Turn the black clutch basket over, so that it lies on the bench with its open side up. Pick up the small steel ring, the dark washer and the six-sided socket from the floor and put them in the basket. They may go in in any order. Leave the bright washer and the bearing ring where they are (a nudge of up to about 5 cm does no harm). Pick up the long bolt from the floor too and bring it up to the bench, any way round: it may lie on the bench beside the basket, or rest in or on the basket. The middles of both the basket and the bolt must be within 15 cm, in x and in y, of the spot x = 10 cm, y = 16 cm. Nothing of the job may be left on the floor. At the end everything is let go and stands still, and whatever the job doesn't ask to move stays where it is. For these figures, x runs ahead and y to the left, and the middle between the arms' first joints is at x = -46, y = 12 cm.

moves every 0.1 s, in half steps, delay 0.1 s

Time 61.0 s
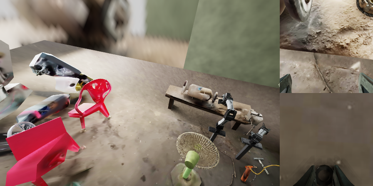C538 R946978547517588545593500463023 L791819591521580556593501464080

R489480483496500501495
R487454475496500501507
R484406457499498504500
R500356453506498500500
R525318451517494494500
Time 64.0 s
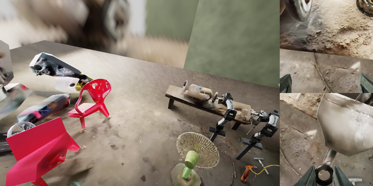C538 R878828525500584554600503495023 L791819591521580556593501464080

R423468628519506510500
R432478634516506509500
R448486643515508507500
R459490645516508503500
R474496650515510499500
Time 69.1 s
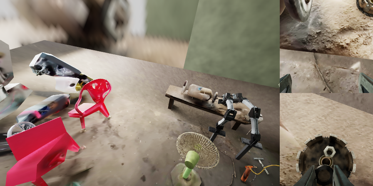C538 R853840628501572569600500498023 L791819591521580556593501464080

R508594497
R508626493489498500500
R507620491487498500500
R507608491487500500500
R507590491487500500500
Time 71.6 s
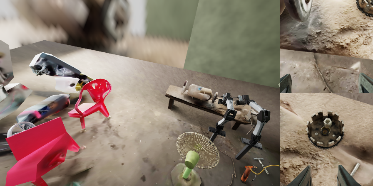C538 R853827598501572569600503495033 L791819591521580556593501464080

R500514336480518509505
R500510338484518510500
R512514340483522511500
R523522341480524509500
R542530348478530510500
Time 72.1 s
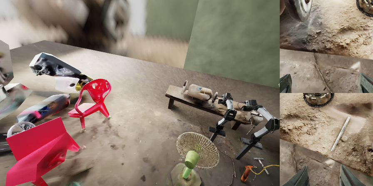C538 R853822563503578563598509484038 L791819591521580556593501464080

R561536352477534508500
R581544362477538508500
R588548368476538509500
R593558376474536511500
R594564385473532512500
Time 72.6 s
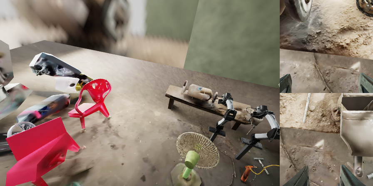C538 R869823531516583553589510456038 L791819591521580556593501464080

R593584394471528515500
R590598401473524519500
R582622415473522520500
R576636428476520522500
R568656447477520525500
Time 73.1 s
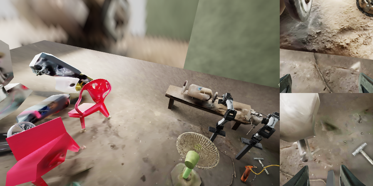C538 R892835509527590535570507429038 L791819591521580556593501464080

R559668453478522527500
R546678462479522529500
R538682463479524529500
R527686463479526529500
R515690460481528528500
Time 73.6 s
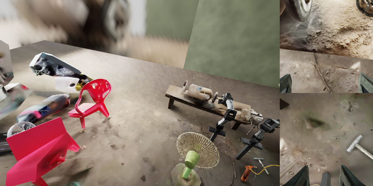C538 R910865504523594523557506418038 L791819591521580556593501464080

R502692459482526526500
R489692457482524526500
R474692458482522526500
R463692458484520525500
R449692459485516523500
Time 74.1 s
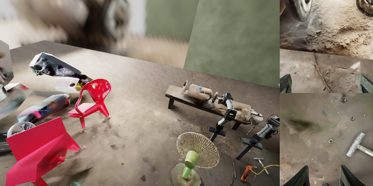C538 R919900502521597514545503411038 L791819591521580556593501464080

R438692459486512520500
R428688460488508519500
R422686462488506519500
R431678468491504516500
R437674472491502512500
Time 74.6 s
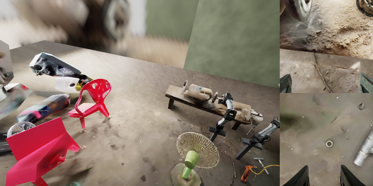C538 R916936499520597510540502408038 L791819591521580556593501464080

R437644472491502512500
R437616472490502514500
R444570476492502514500
R455538480493502511500
R453522481493500511500
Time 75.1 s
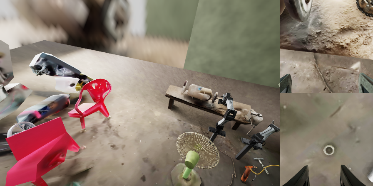C538 R914959497519598509538501408038 L791819591521580556593501464080

R453520481493500511500
R450520480493500511500
R450520480493500511500
R449520478493500511500
R448520479493500511500
R448520479494500513500
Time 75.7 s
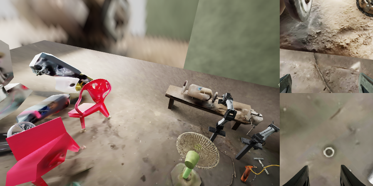C538 R915959497520598509538500408038 L791819591521580556593501464080

R445520478494500513500
R445520478494500513500
R445522478494500513500
R445522478494500513500
R500500500500500500500
hold
R495502498
R483502494
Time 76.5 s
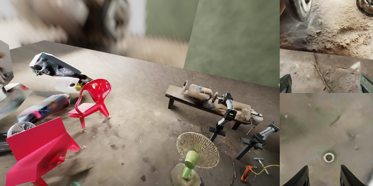C538 R917958498523597510538500408038 L791819591521580556593501464080

R478504491
R477504489498500505500
R465522481495502510500
R454542472495504515500
R440576464492504520500
R414608452487506528500
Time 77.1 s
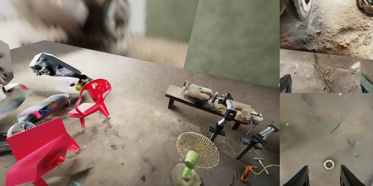C538 R920960500525596511538500408038 L791819591521580556593501464080

R417610454489506528500
R436596464490504521500
R451572471495504515500
R450558474494502513500
R430548466492502518500
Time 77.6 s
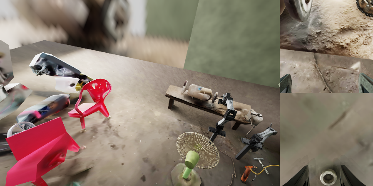C538 R918975498519598508537500407038 L791819591521580556593501464080

R415544461490502521500
R408540459491502522500
R406538458491502522500
R418530462492502520500
R419530464492502520500
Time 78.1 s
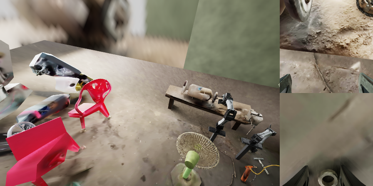C538 R916979497517598507537500407038 L791819591521580556593501464080

R438520470493502515500
R458512477495502510500
R458512477495502510500
R456512478495502510500
R456512478495502510500
R455512476495502510500
R455512476495502510500
R456512478495502510500
R458512477495502510500
R458512477495502510500
R456512478495502510500
R455512476495502510500
R455512476495502510500
R456512478495502510500
R458512477495502510500
R500500500500500500500
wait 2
R485502493
R478504491
R478504491
R467488486496500508507
R459472481495502510507
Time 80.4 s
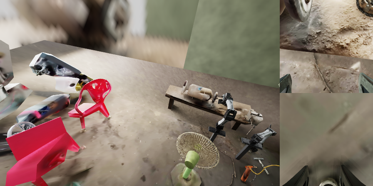C538 R919978498520598508537500407040 L791819591521580556593501464080

R452474475496502512500
R445488471495504515500
R447500472494502513500
R455504476495502510500
R467504480496502508500
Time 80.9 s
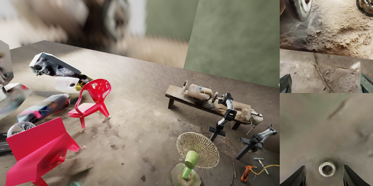C538 R915974496517598507537500407044 L791819591521580556593501464080

R470504483496502508500
R470504483496502508500
R470504483496502508500
R470504483496502508500
R470504483496502508500
R473504484496502508500
R479504489498502505500
R486504492
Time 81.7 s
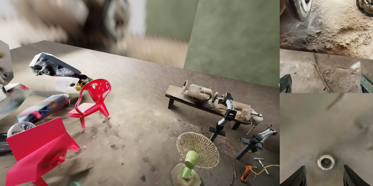C538 R913974495515599506536500407044 L791819591521580556593501464080

R486504492
R486504492
R489504493
R489504493
R489504493
R489504493
R489504493
R489504493
R488504496
R488504496
R490504497
R493504498
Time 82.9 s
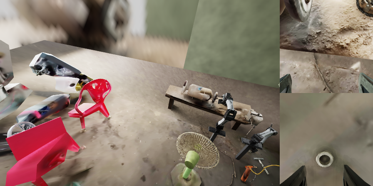C538 R912974494514599505536500407044 L791819591521580556593501464080

R493504498
R493504498
R493504498
R493504498
R493504498
R493504498
R493504498
R493504498
R493504498
R496514499
R497524499
R496532499
R497532499
R488526496499500503500
R478520493498500505500
R476518492498500507500
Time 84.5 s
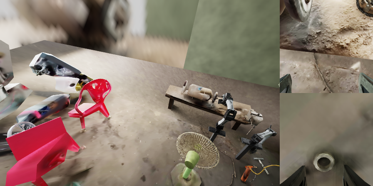C538 R911979494513599505536500407044 L791819591521580556593501464080

R471520489496500508500
R469520490496500508500
R471520489496500508500
R490510497499500503500
R510500503499500498500
R508502504
R508502504
R508502504
R508502504
R508502504
R508502504
R508502504
R508502504
R508502504
R508502504
R508502504
R508502504
R508502504
R510502505500500500495
R513500506500500500495
R515500507502500499495
R518500508
R518500508
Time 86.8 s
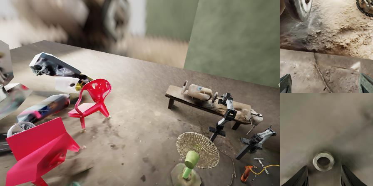C538 R911979494512599504535500406039 L791819591521580556593501464080

R518500508
R518500508
R518500508
R518500508
R518500508
R518500508
R518500508
R518500508
R518500508
R518500508
R518500508
R518500508
R528494511502500495500
R538488516504500492500
R543488518505500490500
R547488519505500490500
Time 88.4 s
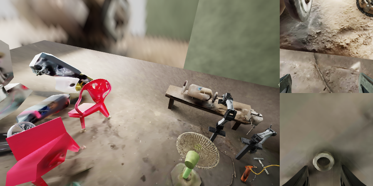C538 R911979494511599504535500406039 L791819591521580556593501464080

R545488518505500490500
R543488518505500490500
R540488517503500490500
R538488516503500490500
R538488516503500490500
R538488516504500492500
R538488516504500492500
R538488516503500490500
R540488517505500490500
R538488516504500492500
R538488516503498490500
R538488516503498490500
R538488516504500492500
R500500500500500500500
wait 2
R508500504
R505488502
R503476501
R520470508502500495500
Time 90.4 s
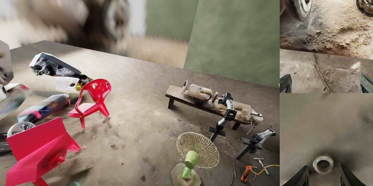C538 R910979493511599504535500406039 L791819591521580556593501464080

R552464521504500488500
R587474534506500483500
R597486537506500483500
R572492529506500487500
R548490521505500490500
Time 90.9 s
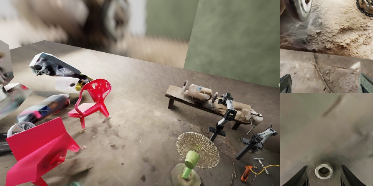C538 R917976496514599505535500406039 L791819591521580556593501464080

R526490512502500495500
R521490510
R522490509
R523490511
R523490511
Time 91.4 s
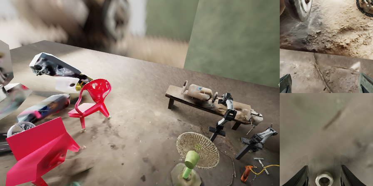C538 R918976496515599505535500406039 L791819591521580556593501464080

R523490511502500495500
R523490511502500495500
R523490511
R523490511
R523490511
R523490511502500495500
R521490510
R515492507
R508496504
hold
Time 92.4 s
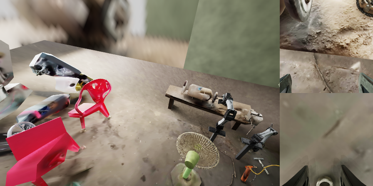C538 R921975497517598506534500406039 L791819591521580556593501464080

hold
hold
R476510492496498508500
R451520484495498515500
R441526479495498515500
R436532477495498515500
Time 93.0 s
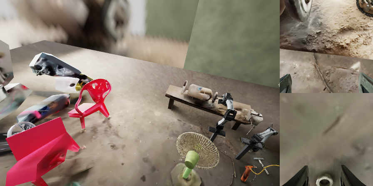C538 R920976497515599505534500406039 L791819591521580556593501464080

R429536475494498517500
R424538472494498517500
R433534475495498515500
R439530478494498513500
R446524481496498512500
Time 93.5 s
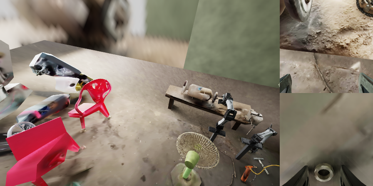C538 R914979495510599503534500406039 L791819591521580556593501464080

R453522483497498510500
R478510491498500505500
R496500499500498500500
R496502499
R493502498
R493502498
R493502498
R493502498
R493502498
R496502499
R496502499
R496502499
R496502499
R496502499
R497502499
hold
R497502499
R496502499
R496502499
R496504499499500503495
R497504499501500502495
R494504496499500503494
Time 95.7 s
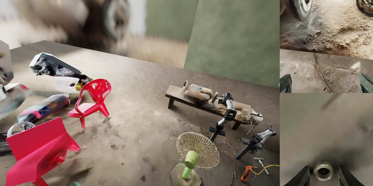C538 R914979495510599503534500406035 L791819591521580556593501464080

R490504497499500503494
R490504497499500503494
R490504497499500503494
R490504497499500503494
R490504497499500503494
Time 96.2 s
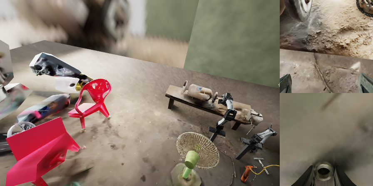C538 R914979495510599503534500406024 L791819591521580556593501464080

R492504495499500503494
R492504496499500503494
R492504496499500503495
R492504496499500503507
R490476495
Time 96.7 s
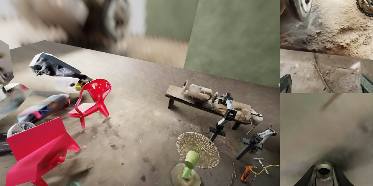C538 R914979495510599503534500406022 L791819591521580556593501464080

R490450495
R497400499
R508364505
R518340508502500495500
R521336510504500492500
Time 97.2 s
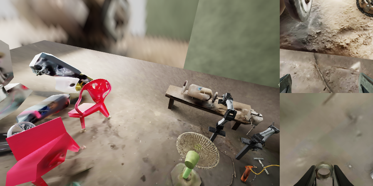C538 R913962494509600503534500406022 L791819591521580556593501464080

R514338508502500495500
R509340507502500495500
R512340509504498492500
R512340510504498492500
R507340514505494492500
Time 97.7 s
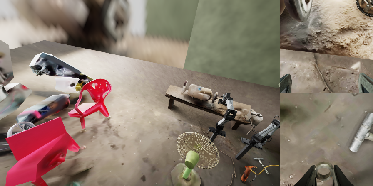C538 R914926495512599504534500406022 L791819591521580556593501464080

R502340516507492491500
R490340519509486490500
R482342520509484490500
R472346523511478490500
R472346527513476489500
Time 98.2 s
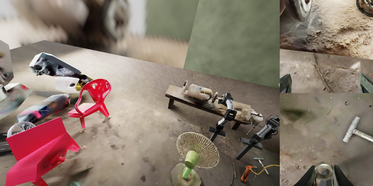C538 R912891496515599507539500408022 L791819591521580556593501464080

R474342533516472486500
R473338537520468484500
R465340538520466484500
R457342539520462486500
R446346552522460485500
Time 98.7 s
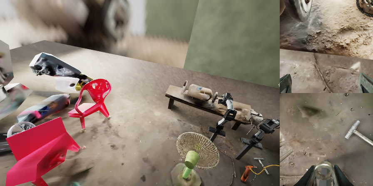C538 R901859499518597517555504416022 L791819591521580556593501464080

R439350561522458485500
R427368580522454485500
R417384594523454487500
R408414610522456490500
R405434618521460492500
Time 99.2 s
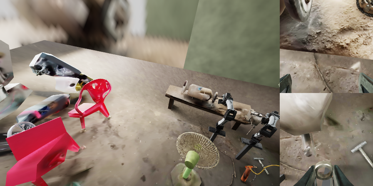C538 R885831514519591536581506441022 L791819591521580556593501464080

R409456625517468494500
R420468631515474495500
R432484640512478493500
R442496645511480494500
R455506651508484493500
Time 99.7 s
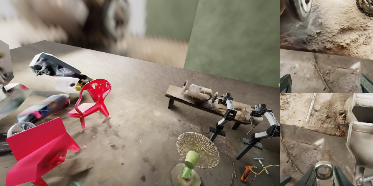C538 R865824542509585553596507471022 L791819591521580556593501464080

R465508654510486492500
R477518658508488493500
R483526657506488493500
R488530660506488493500
R487532662508486493500
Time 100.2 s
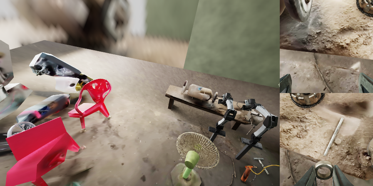C538 R858828576506581559598505483022 L791819591521580556593501464080

R487534662508486493500
R485534663508484493500
R483536662508484493500
R481534663508482493500
R483530634507484495500
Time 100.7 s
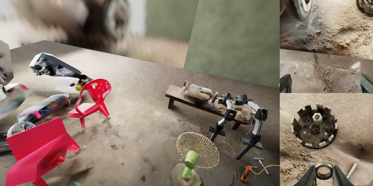C538 R857835610505577564600502491022 L791819591521580556593501464080

R485528604503486497500
R487520558501490497500
R488510532502492499500
R488508513
R486508509
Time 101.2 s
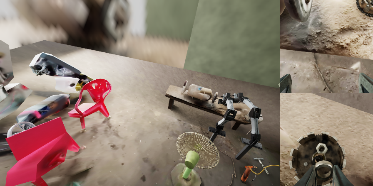C538 R856838626504575566600499495022 L791819591521580556593501464080

R488516507
R489518506
R489520506
R489520506
R489518506
R489518506
R489518506
R489518506
R489518506
R489518506
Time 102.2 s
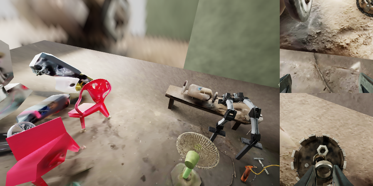C538 R856838626503574567600499496022 L791819591521580556593501464080

R492512503
R496504501
hold
hold
R493524509
R486548514
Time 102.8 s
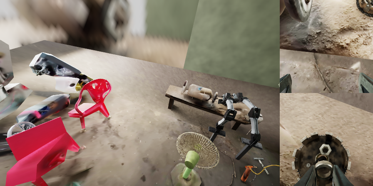C538 R855840627502575566600500498022 L791819591521580556593501464080

R479584518
R480620514492502501500
R488620507489502500500
R497600499490504502500
R505556496494506500500
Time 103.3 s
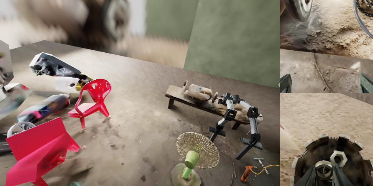C538 R850853631500574567600500500022 L791819591521580556593501464080

R507528495496506501500
R507520495498506501514
R507520495498504501509
R506520493496504499500
R505522492494504500500
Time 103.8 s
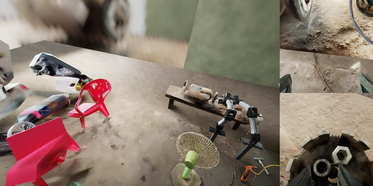C538 R850856632500574568600500500032 L791819591521580556593501464080

R505522492496504499500
R505520492496504499500
R505522492494504500500
R505522492494504500500
R505522492496504499500
R506500483496504499500
R506478475494504500500
R506434457496504499500
R506386447
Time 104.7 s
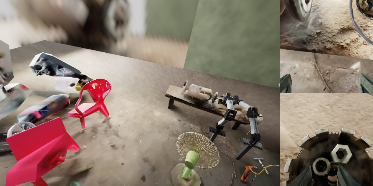C538 R850856630500576565600500500032 L791819591521580556593501464080

R510348428508506499509
R516332411513506500509
R526356384515508499521
R534392366511508500517
R535424357508508499524
